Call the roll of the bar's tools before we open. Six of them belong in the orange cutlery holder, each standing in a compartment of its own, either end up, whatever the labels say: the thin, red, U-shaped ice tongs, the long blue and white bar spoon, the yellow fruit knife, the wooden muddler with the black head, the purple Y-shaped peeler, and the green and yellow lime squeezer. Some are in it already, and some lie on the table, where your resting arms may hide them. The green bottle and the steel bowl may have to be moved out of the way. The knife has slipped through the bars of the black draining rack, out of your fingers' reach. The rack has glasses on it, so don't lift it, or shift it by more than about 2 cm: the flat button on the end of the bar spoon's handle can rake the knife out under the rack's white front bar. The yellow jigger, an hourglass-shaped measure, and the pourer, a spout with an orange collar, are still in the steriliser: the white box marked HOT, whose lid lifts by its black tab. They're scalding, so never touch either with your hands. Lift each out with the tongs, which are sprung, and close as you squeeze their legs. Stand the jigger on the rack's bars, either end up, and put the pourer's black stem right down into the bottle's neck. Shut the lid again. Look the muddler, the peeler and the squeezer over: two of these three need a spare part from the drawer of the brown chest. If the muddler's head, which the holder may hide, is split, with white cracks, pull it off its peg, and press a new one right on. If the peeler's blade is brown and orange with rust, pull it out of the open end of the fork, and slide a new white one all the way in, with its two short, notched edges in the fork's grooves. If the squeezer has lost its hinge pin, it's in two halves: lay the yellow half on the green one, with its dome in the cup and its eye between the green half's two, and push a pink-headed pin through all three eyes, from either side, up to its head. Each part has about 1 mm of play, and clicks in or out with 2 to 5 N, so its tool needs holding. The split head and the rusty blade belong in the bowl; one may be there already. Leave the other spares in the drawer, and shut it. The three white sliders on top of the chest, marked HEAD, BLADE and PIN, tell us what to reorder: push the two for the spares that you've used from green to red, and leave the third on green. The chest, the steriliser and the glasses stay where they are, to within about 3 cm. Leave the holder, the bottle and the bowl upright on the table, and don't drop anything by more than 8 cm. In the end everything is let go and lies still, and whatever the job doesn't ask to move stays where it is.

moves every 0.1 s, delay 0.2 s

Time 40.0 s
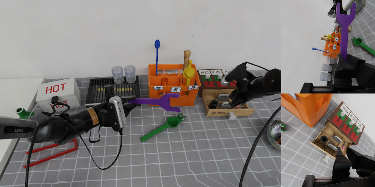C548 R581628354497586552577469556023 L490610338577524559514584448018

R497504499486480492500
R498504498486480492500
R497504497486480493500
R498505495486480493500
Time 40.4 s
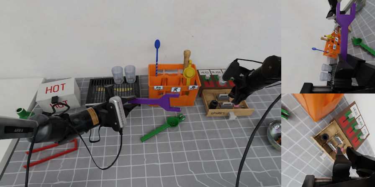C548 R580628356495591540560470574023 L490610338577524559514584448018

R498505495486480493500
R498506494485479493500
R498506493485479493500
R497506492485479493500
